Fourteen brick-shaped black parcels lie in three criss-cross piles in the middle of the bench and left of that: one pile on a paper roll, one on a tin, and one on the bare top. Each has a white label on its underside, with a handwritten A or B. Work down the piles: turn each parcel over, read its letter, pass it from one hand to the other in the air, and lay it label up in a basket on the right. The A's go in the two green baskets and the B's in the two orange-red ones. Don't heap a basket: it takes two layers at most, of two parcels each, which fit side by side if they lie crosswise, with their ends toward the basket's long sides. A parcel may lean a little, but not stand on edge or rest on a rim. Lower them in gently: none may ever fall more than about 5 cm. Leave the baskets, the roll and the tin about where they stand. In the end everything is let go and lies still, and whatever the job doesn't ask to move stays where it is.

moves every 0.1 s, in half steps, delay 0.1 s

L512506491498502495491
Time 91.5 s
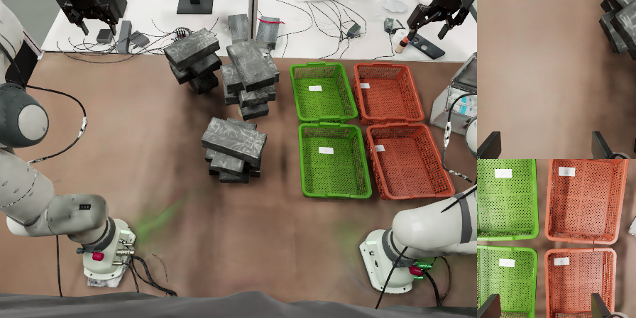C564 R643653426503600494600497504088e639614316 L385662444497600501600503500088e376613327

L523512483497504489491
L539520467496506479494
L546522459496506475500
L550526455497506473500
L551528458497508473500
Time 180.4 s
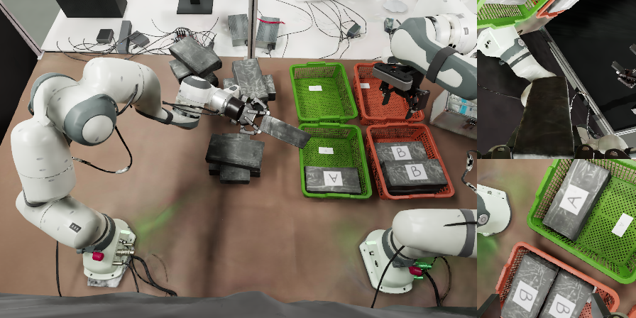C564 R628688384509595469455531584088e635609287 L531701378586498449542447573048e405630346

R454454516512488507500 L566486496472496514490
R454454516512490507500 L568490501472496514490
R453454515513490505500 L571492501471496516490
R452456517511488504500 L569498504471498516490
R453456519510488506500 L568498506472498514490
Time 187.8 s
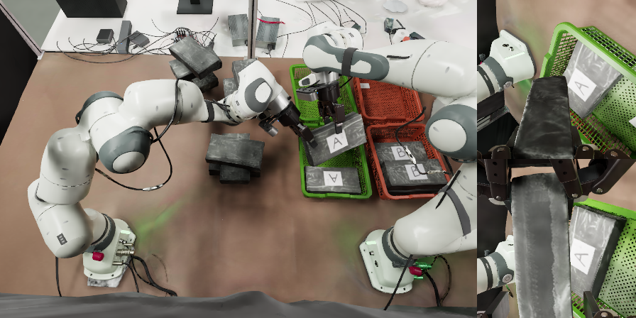C564 R585713380524571434482570569070e625623331 L566717368564562455481570569048e427639336

R501498498501500498460
R501500498501500498460
R501500498500500500460
R501500498500500500460
R501500498500500500460 L499500502500500500531
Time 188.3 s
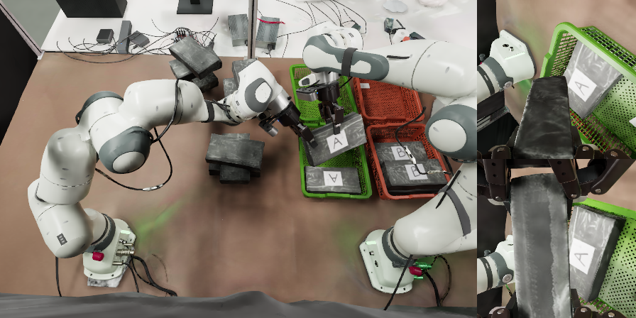C564 R585713380525571434482570569048e625623331 L566717368564562455481570569048e427639336

L499500502500500500531
L489492508500500500531
L481484510500500500524
L462468518500500500515
L450462524500500500507
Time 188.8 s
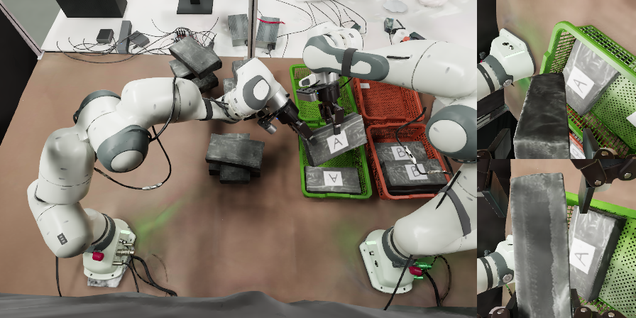C564 R585713380525571434482570569048e625623331 L564715371565562456480570569076e425638336

R512498507 L437470522496498500500
R524498511 L434484516494496499500
R539504520503508504490 L432498508490492497500
R546510524506516506490 L431502505490490497500
R537524521508524511490 L429506504490490497500
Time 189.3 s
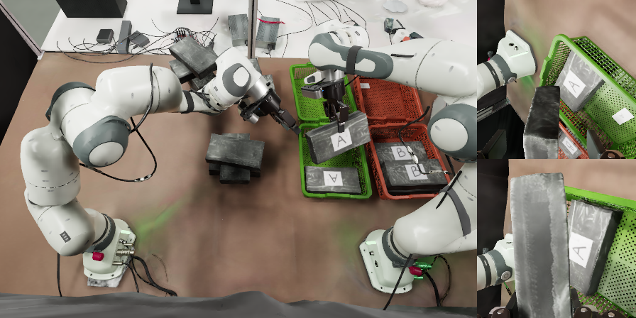C564 R591713383521572434484569571048e627622330 L548709377567559456477573564080e415629335

R521532512509528512490 L431506505490490497500
R511536509511530513490 L432506503489490496500
R515534511511530513490 L432506503489488496500
R516532512511530513490 L432504503491488495500
R514536512511528513490 L430504502491490495500
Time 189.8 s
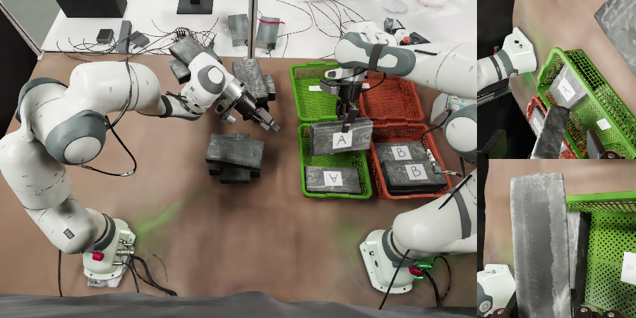C564 R597721387495579439497561579048e633619325 L530711380573554458472579554080e405622332

R506522506506516506490 L430504502490490497500
R501506498 L428506506490490497500
R494496499 L431504505490488497500
L432504503489488496500
L431506505490490497500
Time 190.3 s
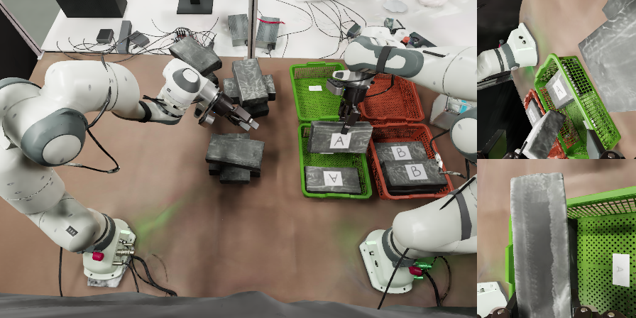C564 R598724388486581443502558582048e634617323 L513713382578549462469584543080e397617328

L431506505491490495500
L433504506491490495500
L434504504489488496500
L433504506490488497500
L432504503490490497500
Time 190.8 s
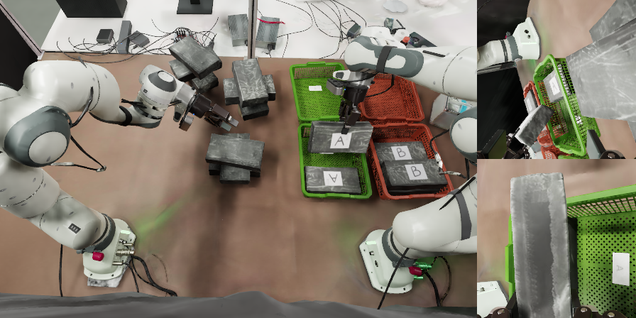C564 R598724388486581443502558581048e634617323 L495715385583544466467589532080e390614325

L432504503490490497500
L433504506489490496500
L433506506490488497500
L434504504491488495500
L462502499495494497500
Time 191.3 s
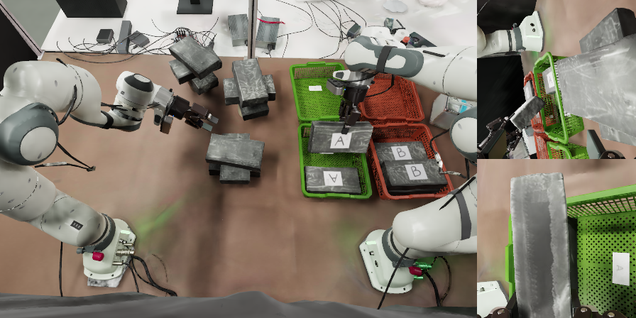C564 R598724388487581443503558581048e635617323 L477716388588539471466592520080e385612322

L466500499495496497500
L467504502494494499500
L454504504495492497500
L472500496
L484498496498498499500
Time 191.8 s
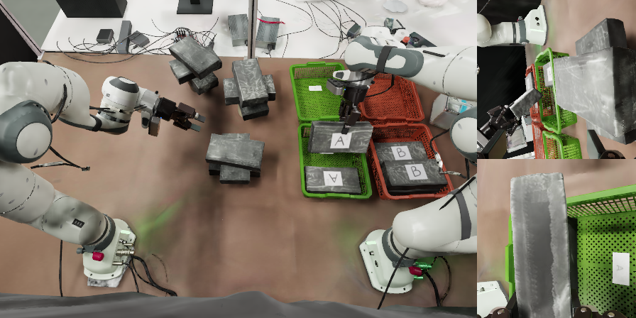C564 R598724388487581443502558581048e635617323 L467717389590536475467593513080e381611321

L485500498
L477502501497498498500
L479500497497498498500
L484502496
L486502497497498501500
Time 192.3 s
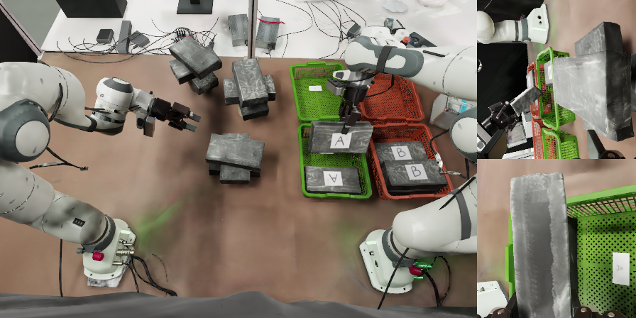C564 R598724388487581443502558581048e635617323 L463718390591535476467594510080e380611321

L485498498
L483498497498498499500
L490498497
L498500495
L503500495
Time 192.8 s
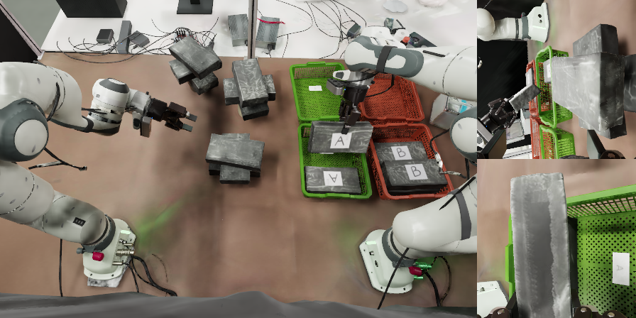C564 R598724388487581443502558581048e635617323 L460718390591534477466594508080e379611321

L500500496
hold
hold
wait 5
R500512500 L504510497500500496500
R500526500 L506524494498500492500
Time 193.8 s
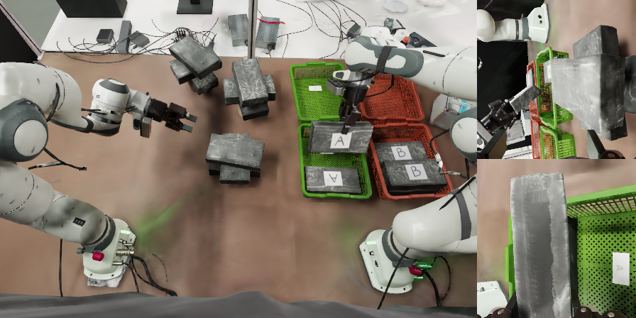C564 R598725388487581443502558581048e635617324 L460718390591534477467594508080e380611322

R500548500 L509548489496500486500
R500560500 L510558487496500482500
R500564500 L510560487495500481500
R500564500 L510558487495500481500
R500562500 L511558488496500482500
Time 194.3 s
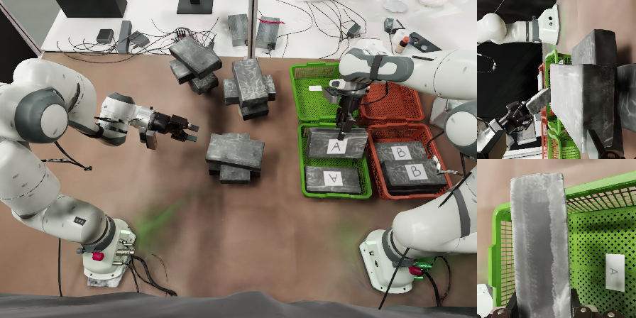C564 R598737388486581442503558581048e635620329 L462730386595520476480598504080e383617335

R500562500 L511560488496500482500
R500560500 L514560487496500482500
R500560500 L516558488496500482500
R502548501 L530548487496500486500
R503538499 L543536485497502489500
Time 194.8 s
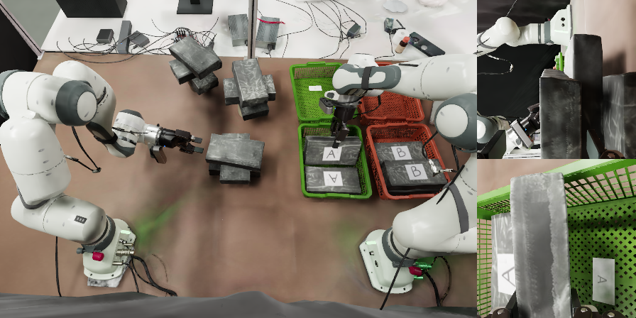C564 R598753388486581442503558581048e635624335 L465745381597504476496600501080e388630353

R499520502513500501517 L551516487
R497516505527500501517 L550510489
R497528505534500501535 L546504491
R499528490523500499528 L542504491
R498522495516500500519 L531504494
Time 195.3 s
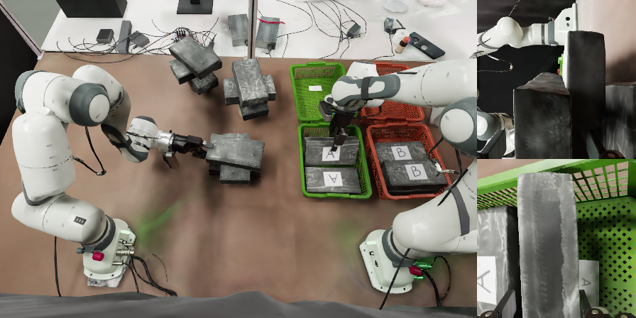C564 R597758389487589456503545589068e634622331 L477748378597499475501600500080e393636357

R502520501516500500516 L513504498500500500460
R502520501516500500507 L502504501500500500460
R501518498513500501505 L499504502500500500460
R501516498509500500500 L500504500500500500460
R501514498507500499500 L500504500500500500460
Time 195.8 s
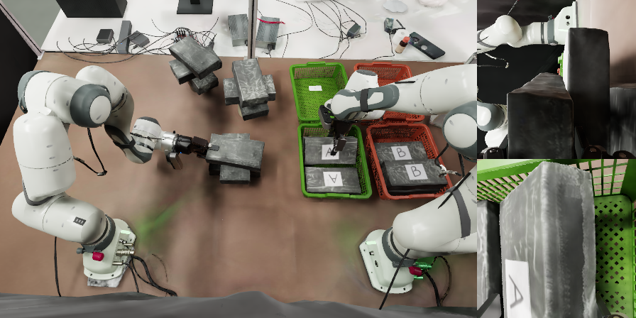C564 R597763389487594467503533594088e633620328 L480748377597499476501600500054e394636357

R500514500507500499500 L500506500499500502460
R500516500507500499500 L500506500499500502460
R503512499506500501500 L500506500501500503460
R503508499 L500506500
R501502498 L500506500
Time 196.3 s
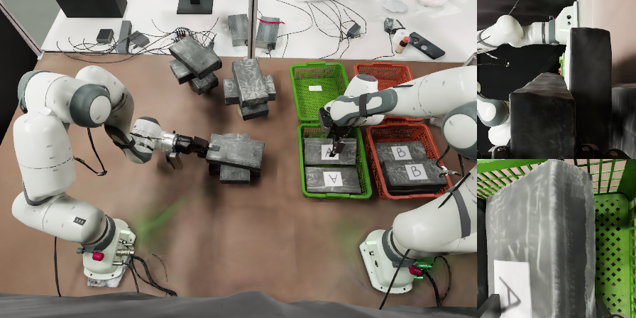C564 R597766390487595472503529596088e633620328 L480747377597499476501600500048e394636357

L500506500
L500506500
L500506500
L500506500
L500506500
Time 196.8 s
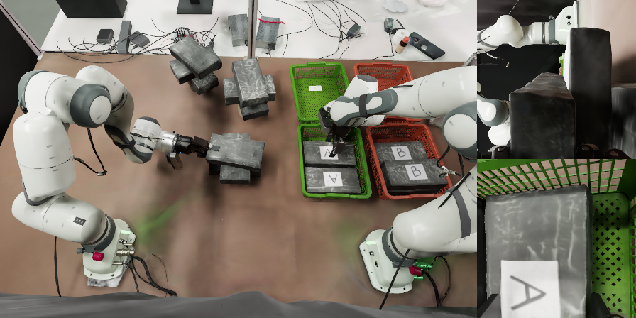C564 R597766390486595472503528596088e633620327 L480747377597499476501600500048e394635357

L500506500
L500506500
L500506500
R503488504 L498492499
R503474506 L497478501
R506450510 L501452503504500500490
R507436513 L508428502508500498490
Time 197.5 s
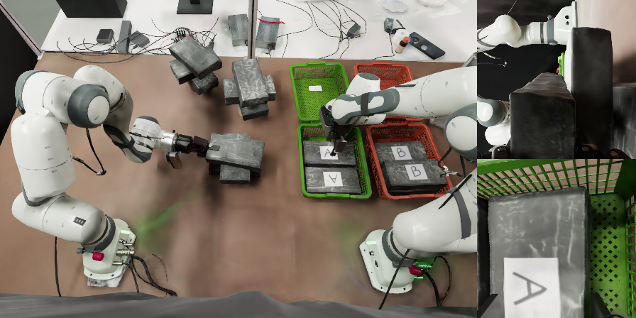C564 R598763391486595473503528596088e633618325 L480746378597501476500600501048e393633355

R506432510 L526428503514500496490
R503434506 L542440503521498496490
R501436503 L554452503525498496490
R501432503 L555454504528498495490
R501432498501500498500 L553452507528498495490
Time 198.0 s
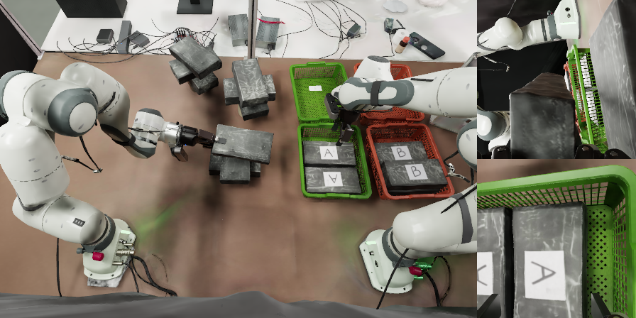C564 R599746393486595473502528596088e633614315 L489732379597503476502598519048e393625345

R501434498502500497500 L556456506529496493490
R500434496505500496500 L559462505531496494490
R498434495505500496500 L562464505532498495490
R499434493506500494500 L562464507535498494490
R499434493506500494500 L562468507536498493490
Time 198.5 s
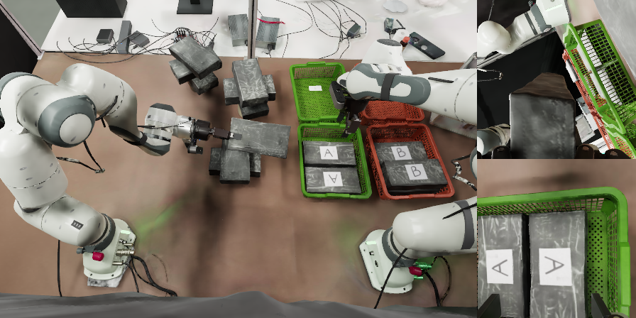C564 R599728392488597477503524597088e633611303 L504723380598505479505588547048e396622339

R501434494507500495500 L561474506534498492490
R501434494506500497500 L562478507533498494490
R502436492506500494500 L561480509536496493490
R499436493506500494500 L562482507536496493490
R498434495506500494500 L558484507535498494490
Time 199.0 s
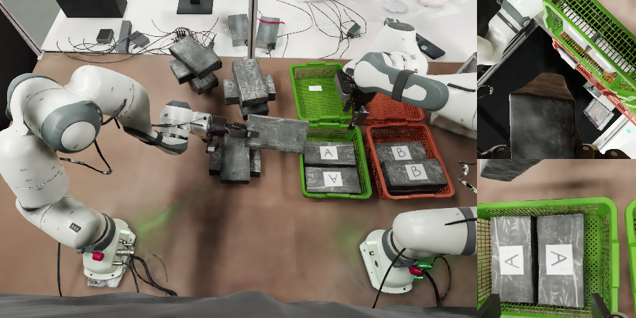C564 R598711391492598483503517598088e633609291 L520718382598507483508567573048e401623337

R499434493506500497500 L557486509535498494490
R501434494506500494500 L558486512536498493490
R501434494506500494500 L560488508534498492490
R501434494506500494500 L557492509534498492490
R501434494506500497500 L554490510536496493490
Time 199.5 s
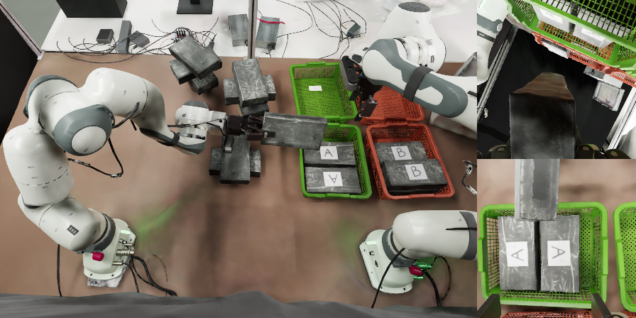C564 R598693389495599489503511599088e633609282 L535717384599507487509539592048e407626339

R501436494507500495500 L554490510536496493490
R501434494506500494500 L556488511535498494490
R501434494506500494500 L555490512536498493490
R501434494505500496500 L552492513536498493490
R501434494507500495500 L551492510534498492490
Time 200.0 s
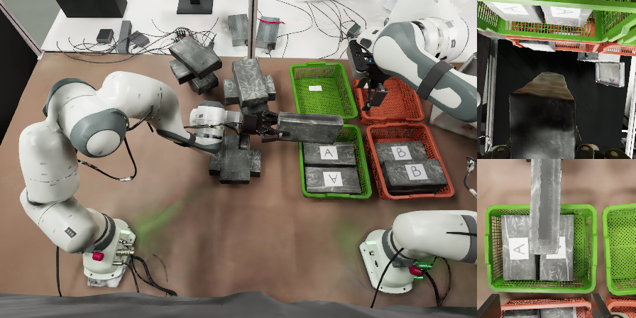C564 R598676388498600496502504600088e633610276 L548717386599506491508506599048e413631340

R501434494507502495500 L551492510535498494490
R500462496 L551488515536496493490
R501490498 L550490512534496492490
R503508504 L530490508519498495490
R503502504 L525492509518498496490
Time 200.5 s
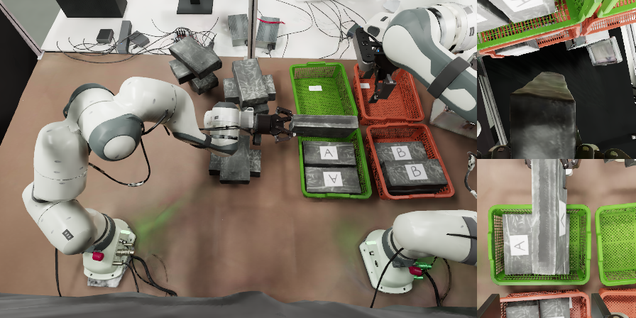C564 R598666387500600500502500600088e633610273 L561717388600504495506475597048e420637342

L526486510524500495490
L534488510522500494490
L520494505511500497490
L512490507514498496490
L512484507519498495490
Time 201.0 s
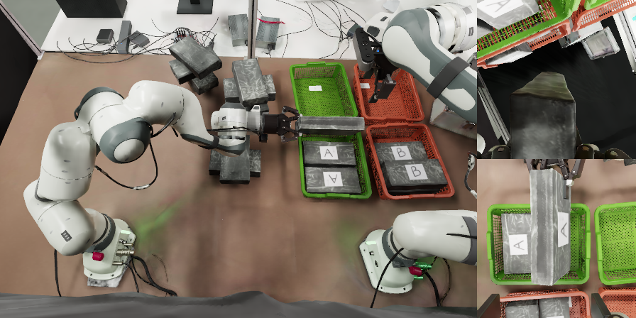C564 R598666387500600500503500600088e633610273 L566717389600503496505460591048e424642342

L518488505516498495490
L519492504516498495490
L515488506523500497490
L515488506530500496490
L511490504523500497490
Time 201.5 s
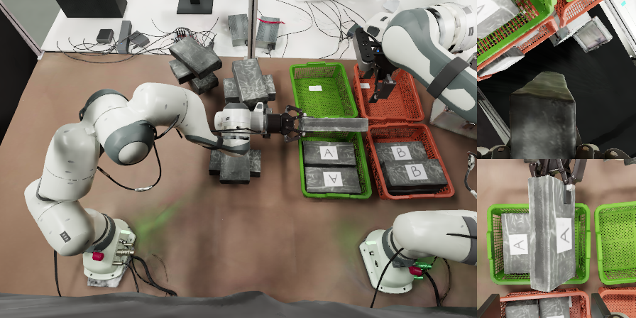C564 R598666387500600500503500600088e633610273 L569717390600501497503443582048e426643342

L508492502543500497490
L503490502571500496490
L501486503585500495490
L500486500592500495490
L500486500579500494490
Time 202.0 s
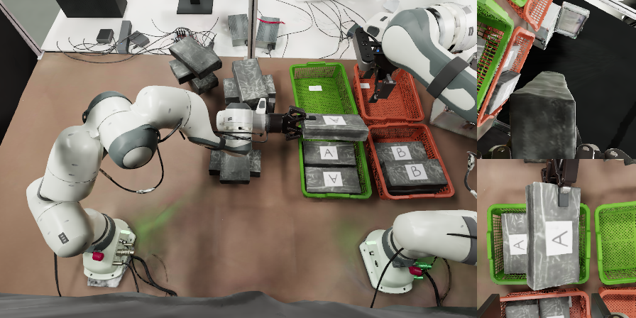C564 R598666387500600500503500600088e633610273 L571717391600502498503407536048e428644340

L498486499563500494490
L498486499532500495490
L497486501508500498490
L498486499
L500488500
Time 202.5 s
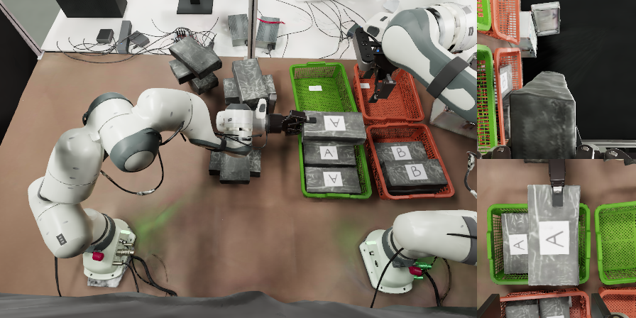C564 R598666387500600500503500600088e633610273 L571717391600501498501400500048e429644338

L500490500
L500488500
L500490500
L498496499
hold
hold
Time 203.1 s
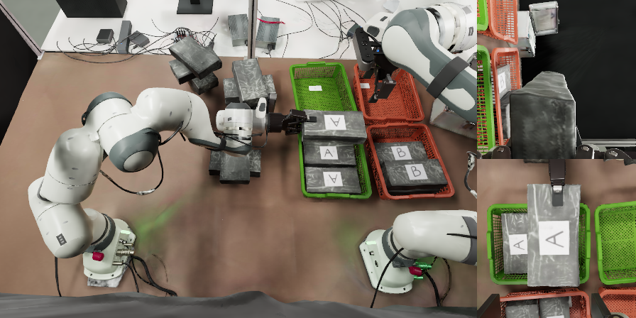C564 R598666387500600500503500600088e633610273 L571716391600501498501400500048e429643338

hold
hold
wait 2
R496514500493500501500 L500502496507500499490
R492530502486500501500 L500506491514500499490
R484552505474500501500 L501510482522500498490
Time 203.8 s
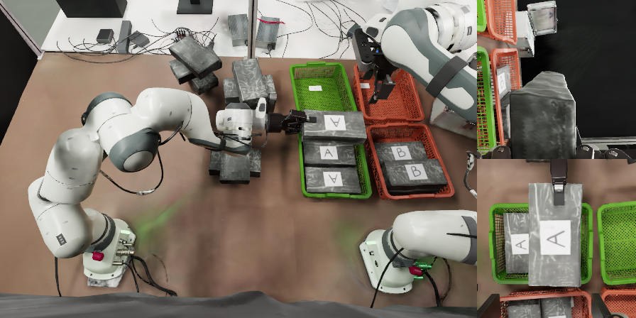C564 R598668386500600496503504600088e633610276 L571716390600500497500400496048e429643338

R481562505469500501500 L498512478529500498490
R479564504467502502500 L498514478531500497490
R479562504469502503500 L497512480532498495490
R481562501467502502500 L497512480532498495490
R478564502468502500500 L499514477531498497490
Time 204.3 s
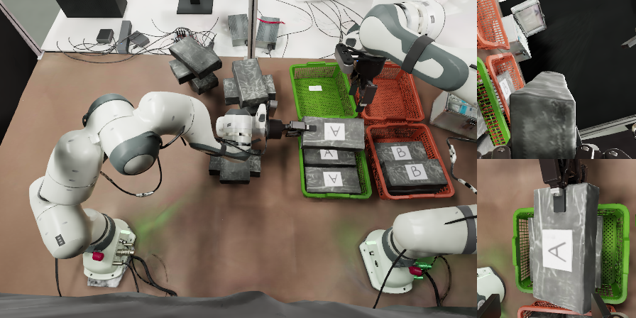C564 R593685387499595468503532595088e632610297 L571719385600499497498405469048e430643336

R477564503467500502500 L499514477533500498490
R479562504469500503500 L497512480533500498490
R481560505467502502500 L497512480531500497490
R479560504468502500500 L497512480532498495490
R480560495472502500500 L499512477532498495490
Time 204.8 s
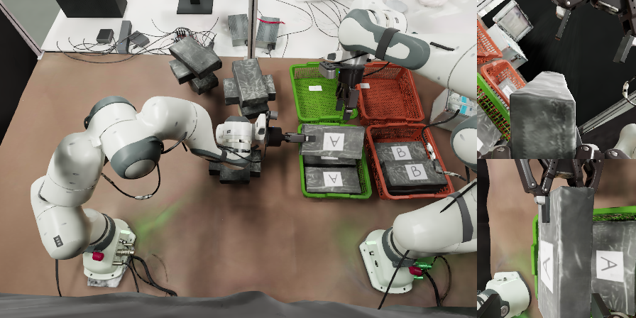C564 R589703387498581441504559581088e631616320 L570723379600499496496419441048e431643334

R482560488478500502500 L498514478531498497490
R491532488488500500500 L500508488517500498490
R494524483
R495522476 L500498504
R496530470499500502500
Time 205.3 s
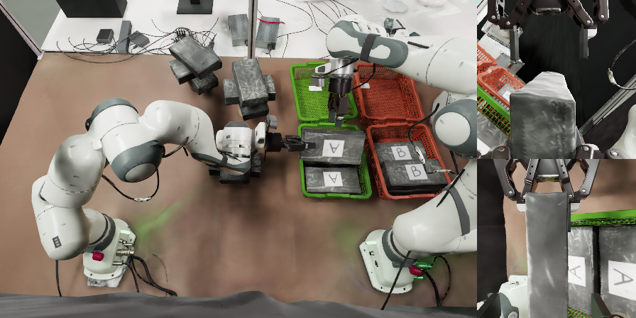C564 R586714385497572430504570572088e630622332 L570725375600498495495430428048e432643332

R496522482
R500512488
R498512487
R498516483
R497514485
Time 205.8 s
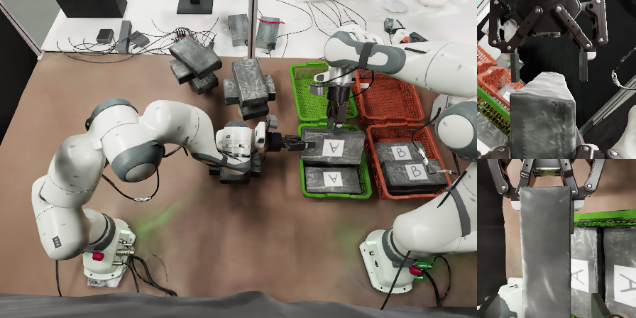C564 R586719380497571430504570571088e630621330 L570725375600497495495430428048e432643332

R498510487
R498510487
R498512487
R499510490
R498504495502500501460
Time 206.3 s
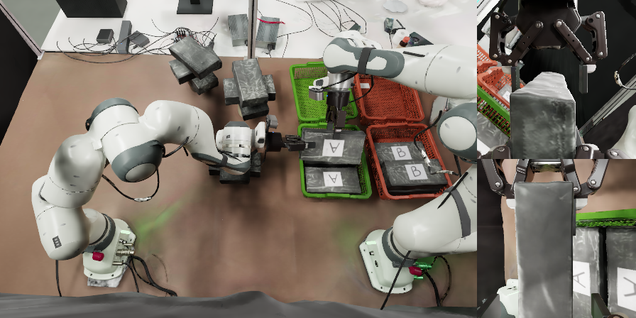C564 R586721378497571430504570571088e630620328 L570725375600497495495430428048e432643332

R497500496500500500460
R497500496500500500460
R497500496500502500460
R498502499500502500460
R501500498500500500460
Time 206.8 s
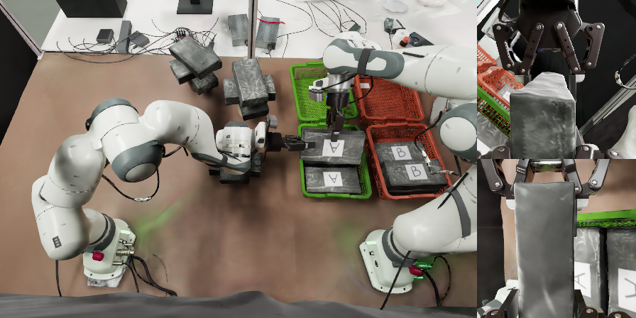C564 R586722377497571430504570571052e630620328 L570725375600497495495430428048e432643332

R501500498500500500460
R501500498500500500460
R500500500500500500460 L500500500500498500531
L499500502500498500531
L485502503500498500531
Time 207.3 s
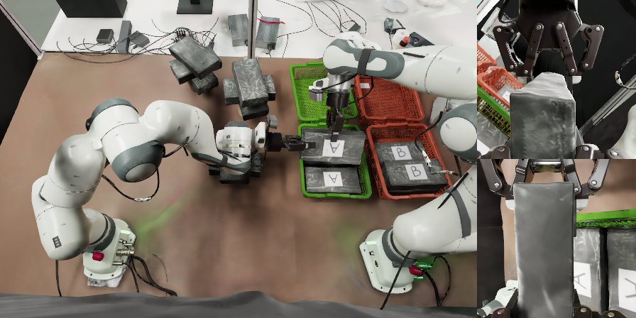C564 R586722377497571430504570571048e630620328 L570725375600497496495430429052e432643333

L470502500502500501524
L446500502500500500515
L433498501499500502507
R512500500 L428496510495496502500
R523500499 L433490517492494502500
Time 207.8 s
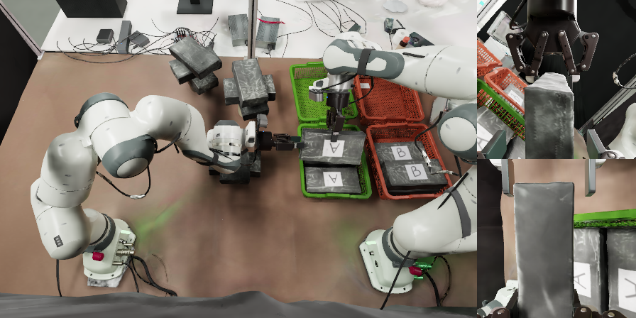C564 R586722377497571430504570571048e631620327 L560725377600498497496430429080e427638333

R541500488 L440484529486492504500
R548500479 L445480533482490504500
R534504460500498500490 L445480536481488505500
R516510447500496500490 L446480534483488506500
R504514440 L446480534483488506500
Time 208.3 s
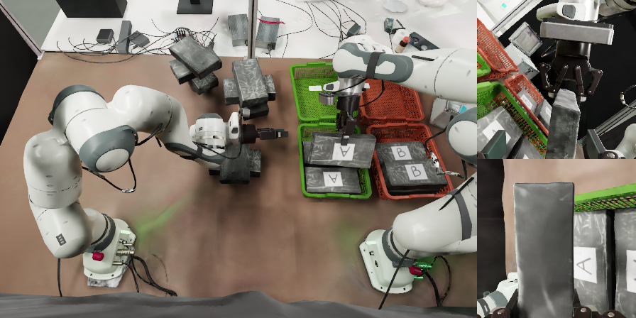C564 R594722372497571429503571571048e632617322 L545720385600501506504420440080e418629332

R507514442501498498490 L445480536481488505500
R511512444498498499490 L445482538481488505500
R509514443 L447480537484488505500
R501510469 L448480535483490506500
R500504491 L446482534481490505500
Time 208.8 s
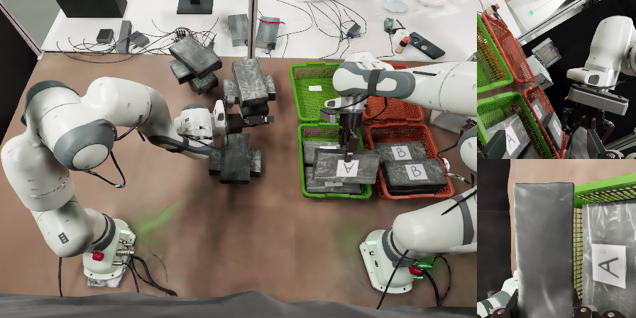C564 R596726358499570428502571570048e632613313 L531715396598507516513412455080e409622329

R498498503 L445480536481490505500
L446480534481488505500
L446480534483488506500
L448480535483490506500
L446482534481490505500
